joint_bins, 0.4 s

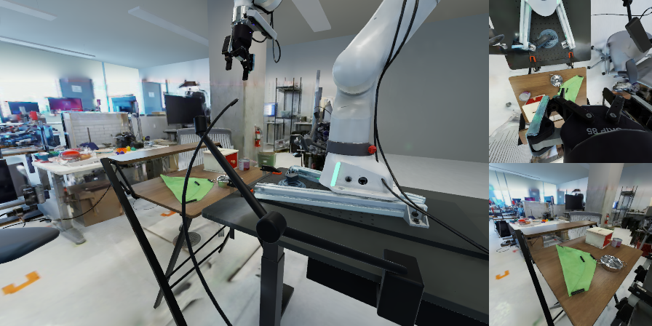R joints 3 -32 -2 -138 13 105 1, 378 65 454, -2 25 -97, 7 97 25, 91. Camera -93 702 335, 55 -80 -25, -82 -57 0

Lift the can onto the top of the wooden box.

126 141 114 117 121 155 91 255
